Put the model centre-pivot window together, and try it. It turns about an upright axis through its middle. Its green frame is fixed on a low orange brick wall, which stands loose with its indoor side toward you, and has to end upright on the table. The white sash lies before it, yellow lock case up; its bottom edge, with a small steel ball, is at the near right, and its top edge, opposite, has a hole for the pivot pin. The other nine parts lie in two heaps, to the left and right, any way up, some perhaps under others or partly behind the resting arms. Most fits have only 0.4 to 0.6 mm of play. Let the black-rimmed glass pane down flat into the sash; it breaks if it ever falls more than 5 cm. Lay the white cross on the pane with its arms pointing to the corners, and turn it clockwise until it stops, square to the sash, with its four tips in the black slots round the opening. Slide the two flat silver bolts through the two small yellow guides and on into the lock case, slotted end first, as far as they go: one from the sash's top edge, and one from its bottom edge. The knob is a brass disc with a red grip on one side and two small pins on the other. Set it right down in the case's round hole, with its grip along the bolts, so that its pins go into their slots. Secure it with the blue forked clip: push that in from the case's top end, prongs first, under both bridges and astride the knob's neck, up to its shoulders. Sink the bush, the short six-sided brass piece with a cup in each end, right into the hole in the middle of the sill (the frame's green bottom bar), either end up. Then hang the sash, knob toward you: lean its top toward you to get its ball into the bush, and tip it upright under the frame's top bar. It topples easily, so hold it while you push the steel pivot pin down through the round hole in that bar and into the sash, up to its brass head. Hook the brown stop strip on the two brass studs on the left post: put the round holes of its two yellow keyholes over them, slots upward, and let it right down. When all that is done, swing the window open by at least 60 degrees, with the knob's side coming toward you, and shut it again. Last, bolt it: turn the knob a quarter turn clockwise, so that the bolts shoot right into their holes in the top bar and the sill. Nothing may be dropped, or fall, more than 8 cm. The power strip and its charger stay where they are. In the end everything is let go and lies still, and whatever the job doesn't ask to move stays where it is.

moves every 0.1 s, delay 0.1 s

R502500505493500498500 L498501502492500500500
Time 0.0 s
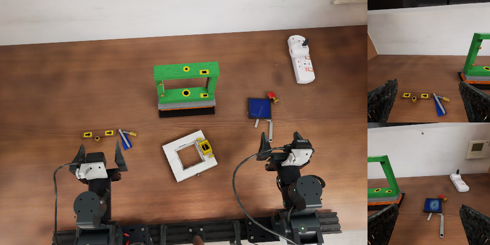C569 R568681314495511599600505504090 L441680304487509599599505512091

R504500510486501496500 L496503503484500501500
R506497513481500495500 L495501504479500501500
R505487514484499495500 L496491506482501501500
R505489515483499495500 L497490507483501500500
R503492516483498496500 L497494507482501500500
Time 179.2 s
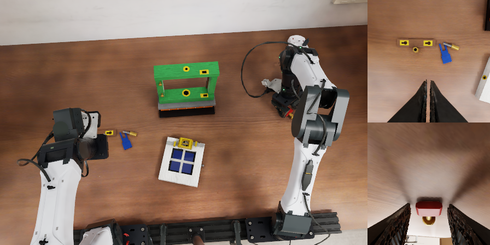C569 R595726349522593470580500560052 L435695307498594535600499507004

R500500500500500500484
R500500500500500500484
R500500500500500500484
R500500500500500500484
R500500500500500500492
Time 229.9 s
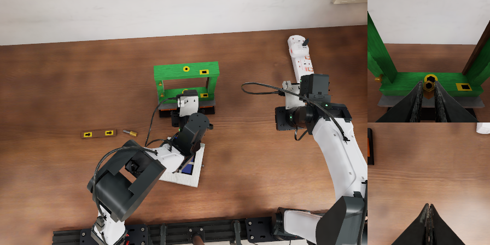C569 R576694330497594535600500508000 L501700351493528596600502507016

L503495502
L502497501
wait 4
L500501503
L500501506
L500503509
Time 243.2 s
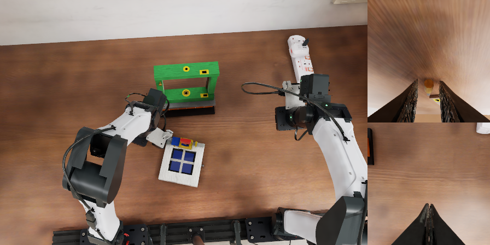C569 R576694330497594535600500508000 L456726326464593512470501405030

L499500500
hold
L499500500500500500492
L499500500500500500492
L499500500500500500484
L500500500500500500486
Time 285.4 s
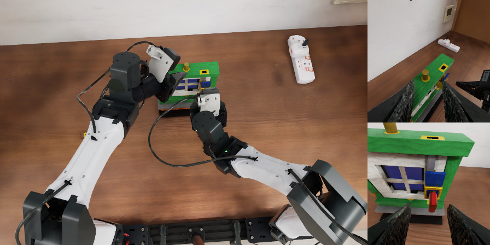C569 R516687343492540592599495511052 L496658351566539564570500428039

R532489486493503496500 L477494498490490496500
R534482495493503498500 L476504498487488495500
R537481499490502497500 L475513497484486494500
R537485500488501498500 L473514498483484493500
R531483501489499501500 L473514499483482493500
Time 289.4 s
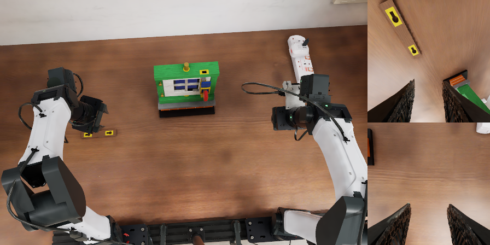C569 R576694330497594535600501508052 L435701330523595520526475593039

L468530493483476500500
L469529492484476500500
L475523494487482501500
L481522495490486502500
L485522497492489502500
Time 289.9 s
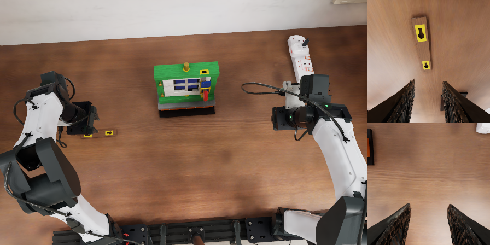C569 R576694330497594535600501508052 L427709328522597509502491600039

L486523497493491502500
L486523497493492502500
L487521496494493502500
L490520496494494502500
L492520496495495502500
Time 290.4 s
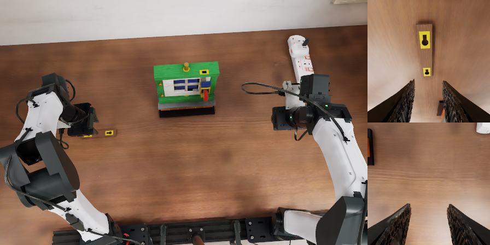C569 R576694330497594535600501508052 L425713328522597506496495600039

L493522495495496502500
L495522493494497502500
L496522490493497501500
L496521489493497501500
L497519489493497501500
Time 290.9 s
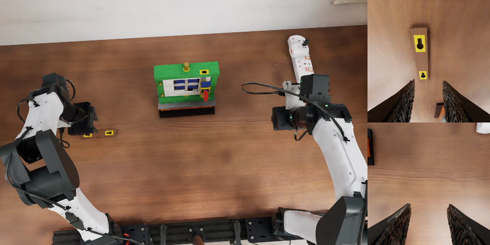C569 R576694330497594535600501508052 L424714330521597508495493600039

L497518489493497501500
L497518489493497501500
L497518489493497501500
L497515490494498501500
L497508494496498501500
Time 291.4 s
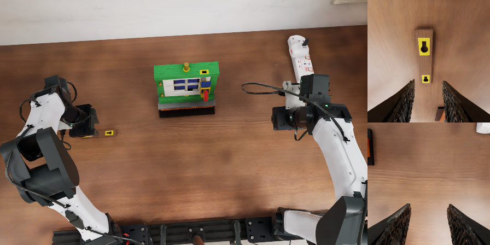C569 R576694330497594535600501508052 L424717329521598505494496600039

L497503498
L498501500
hold
hold
hold
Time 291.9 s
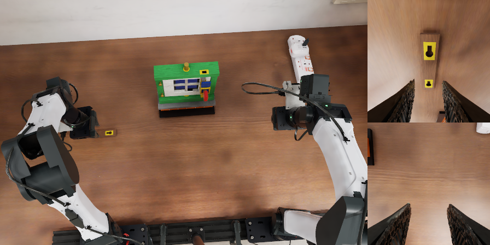C569 R576694330497594535600501508052 L424719327520598502492500600039

hold
L499505501
L499509501
L500512500
L501512497
L502511496
L502510497
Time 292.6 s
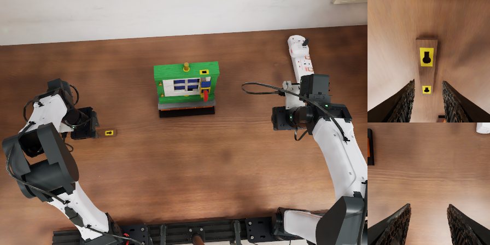C569 R576694330497594535600501508052 L423723328520598503492499600039

L502510497
L502510498
L503507497
L503504497
L502502498
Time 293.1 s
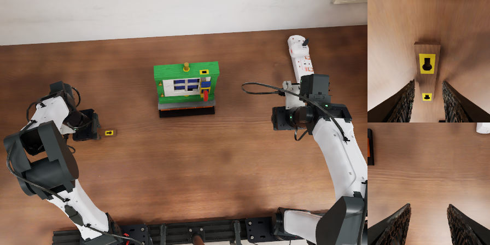C569 R576694330497594535600501508052 L423726328520598503492499600039

L502501499
L502501499
L502501499
L502501499
hold
hold
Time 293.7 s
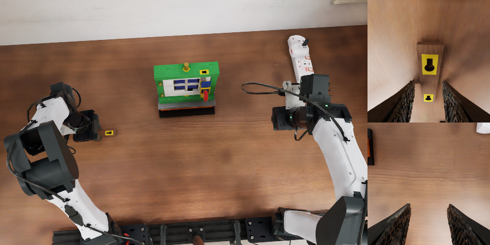C569 R576694330497594535600501508052 L424726327520598502492499600039

hold
L501500500500500500492
L501500500500500499492
L501500500500500500484
L501500501500500500484
L501500501500500500484
L500500500500500500486
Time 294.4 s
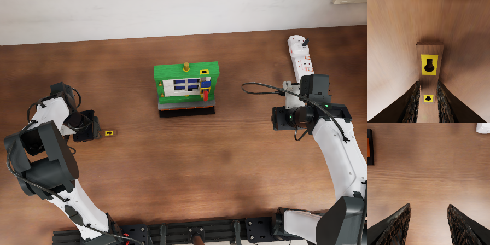C569 R576694330497594535600501508052 L424726327520598502492499600024

L500500500500500500492
L500500500500500500492
L500500500500500500492
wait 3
L505491503505506504490
L510483505509512508490
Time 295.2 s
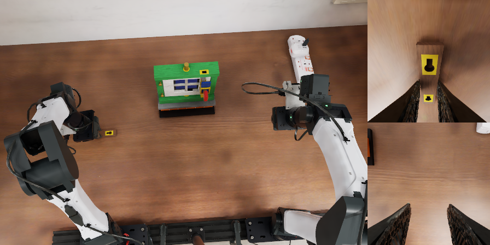C569 R576694330497594535600501508052 L424726327520598502492499600024

L515478506512518512490
L519474506512521514490
L516472506513521515490
L513472506513521516490
L513473505513521516490
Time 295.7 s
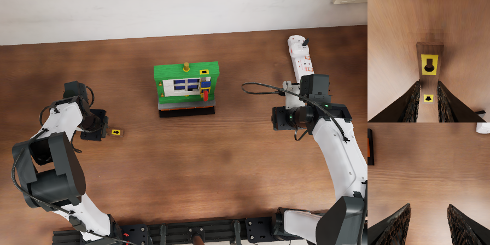C569 R576694330497594535600501508052 L431722328509599512513487598024

L514474505513521516490
L514475505513520516490
L514476505513520516490
L514477504513519517490
L515477503513519517490
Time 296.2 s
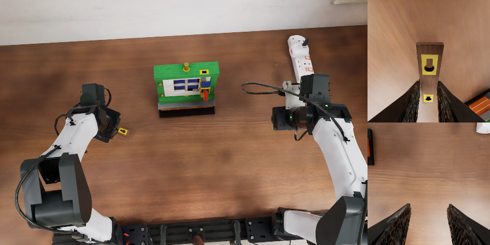C569 R576694330497594535600501508052 L439716330497596527540476588024

L515476503513518517490
L515476504513518517490
L515475505514517517490
L516474505515517517490
L516473505516516518490
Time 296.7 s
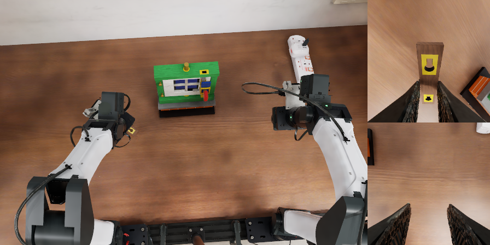C569 R576694330497594535600501508052 L448711332489589544564472572024

L516473505516516518490
L516475504516515518490
L516476503516515518490
L517476503516514518490
L517476503516514518490
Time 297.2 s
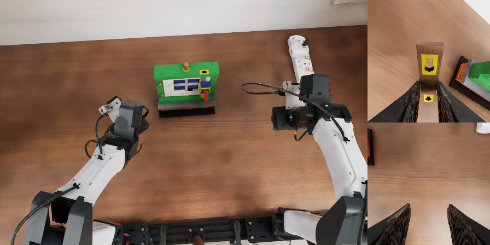C569 R576694330497594535600501508053 L457705334486575565582472550024

L517476503516513518490
L517477503516513519490
L518478503517513519490
L518479502517512519490
L519481502517511519490
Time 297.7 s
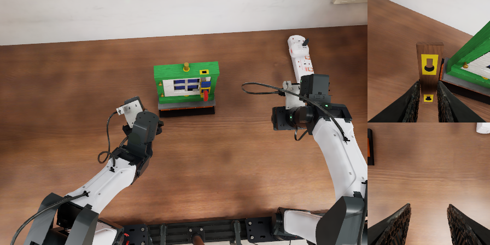C569 R576694330497594535600501508053 L468698336489554583594478527024

L521484502516509520490
L523488502515508520490
L521491501514506519490
L513494500510503516490
L508497503507501514490
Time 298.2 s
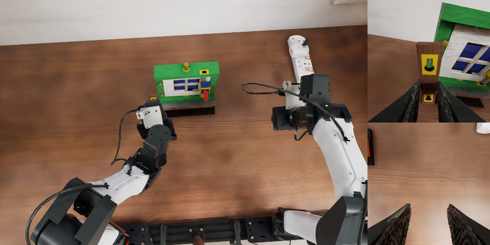C569 R576694330497594535600501508053 L479692339495529596599488509024

L505495508506500511490
L506494510505501509490
L507492511504501507490
L507487511505501505490
L506485512505501503490
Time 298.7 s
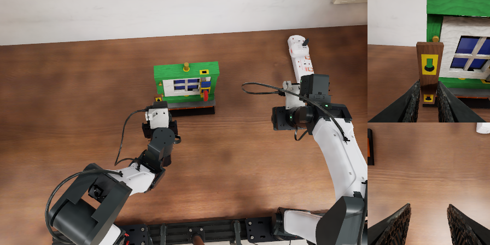C569 R576694330497594535600501508053 L481694341493524597600499507024

L504485513505500502490
L503486515504500501490
L504486516503500500490
L503485513503500500490
L501486511503500500490
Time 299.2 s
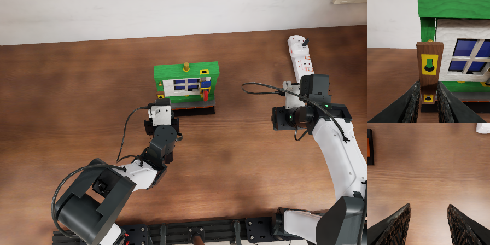C569 R576694330497594535600501508053 L482693343493522597600501507024

L501489509
L501489508
L501489508
L501488508503500500490
L501490507
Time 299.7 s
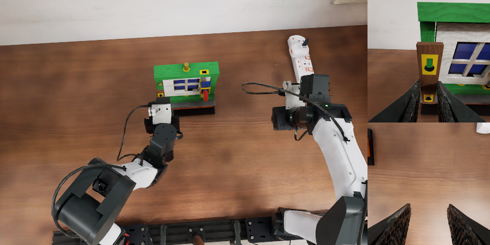C569 R576694330497594535600501508053 L482692344493522597600501507024

L500494504
L500496502
L501498501
L501498500
hold
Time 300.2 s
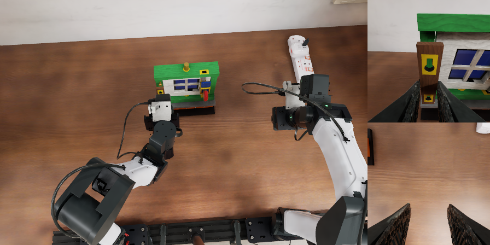C569 R576694330497594535600501508053 L482690346493520598600501507024

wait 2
L500499503
L500498506
L499498507
L499501507
L499504507
L499505507
L499506504
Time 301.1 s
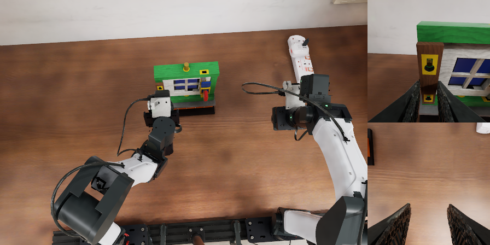C569 R576694330497594535600501508053 L482688348493518598600500507024

L500505502
L500505501
L500505501
L500505501
L500505501
L500504500
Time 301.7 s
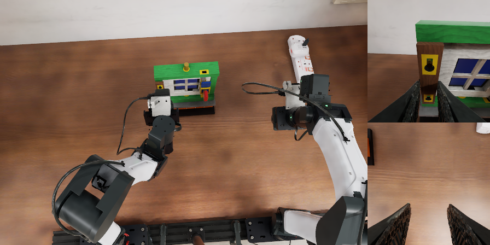C569 R576694330497594535600501508053 L482688349493519598600500507024

L499503500
hold
hold
hold
hold
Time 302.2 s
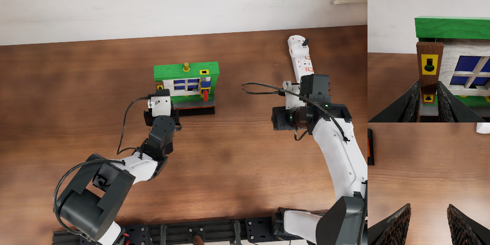C569 R576694330497594535600501508053 L482689349493520598600501507024

hold
L500500501
L500501501
L500500503
L500499504
L500498505
L500498505
L500499506
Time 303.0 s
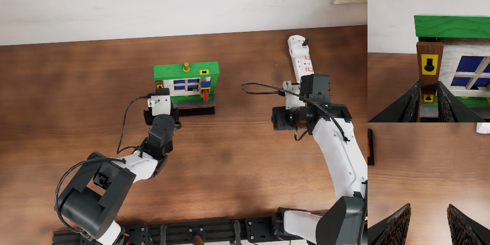C569 R576694330497594535600501508053 L481690350493520598600501507024

L500499507
L500499507
L499499507501500500490
L500499505
L500499503
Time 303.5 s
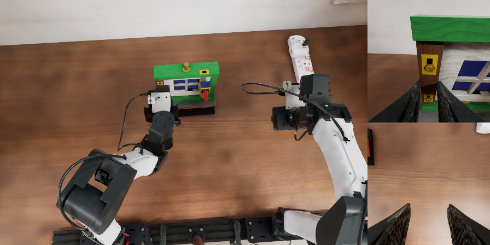C569 R576694330497594535600501508053 L481690353493520598600501507024

L500498502
L500498501
L500497501
L500498501
L500498501
L500498501
L500498501
L500498501
L500498501
L500498501
L500498501
L501499500501499500490
L502500499500499501490
L502502499
L502504499
L503506499499499501490
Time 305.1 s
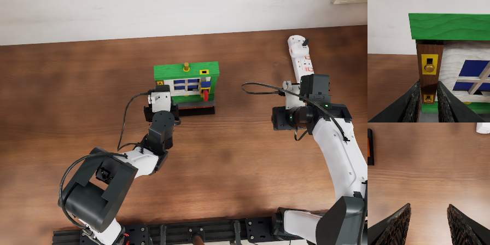C569 R576694330497594535600501508053 L481690353493519598600501507024

L502508499
L502508499
L502508499
L502507499
L502507499497500501490
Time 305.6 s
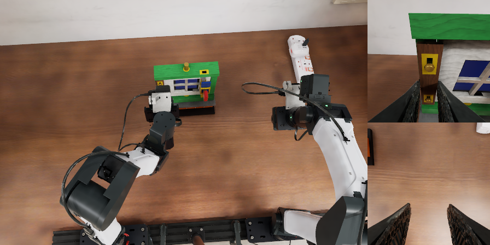C569 R576694330497594535600501508053 L481690353491518598600501508024

L502507499
L502507499
L502507499
L502507499497500501490
L502507499
L502507499
L502507499
L502507499
L502507499
L502507499497500501516
L502507499497500501516
L502507498497500501511
L501507497
L501505497
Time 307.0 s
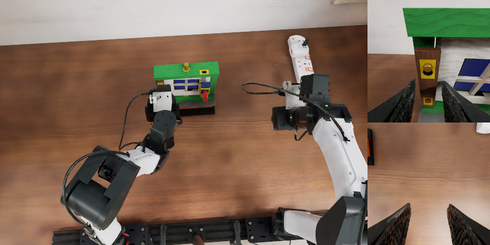C569 R576694330497594535600501508053 L482691353491520598600502508038

L501504497
L501501494
L500500491500501500500
L500498489501500500500
L500496487502501499500
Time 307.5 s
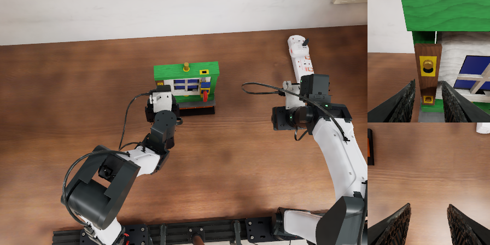C569 R576694330497594535600501508053 L482692353491521597600502508038

L500493486
L498491486
L498489488503500499500
L498489490503499499500
L497492492
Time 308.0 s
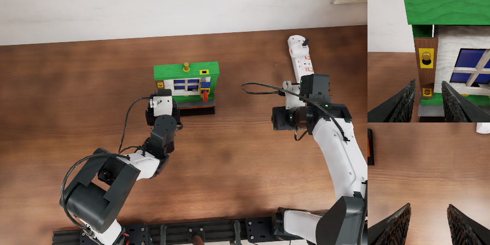C569 R576694330497594535600501508053 L482692350493521598600502507038

L497493493
L496492493
L497493493
L498493495
L499496498
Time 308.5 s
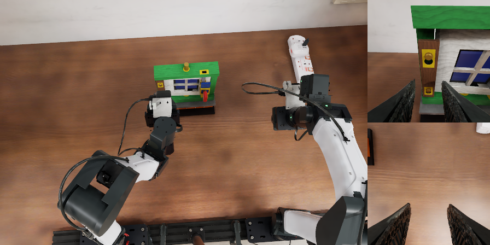C569 R576694330497594535600501508053 L482691349492519598600502508038

L499499499
hold
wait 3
L515499497
L529498494501500499500
L529498495
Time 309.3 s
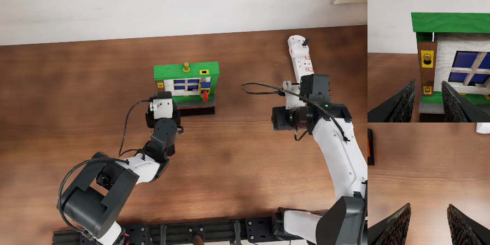C569 R576694330497594535600501508053 L484690347493518598600502507038

L529497495
L531500493501497500500
L535502490
L535503489
L534503489500496500500
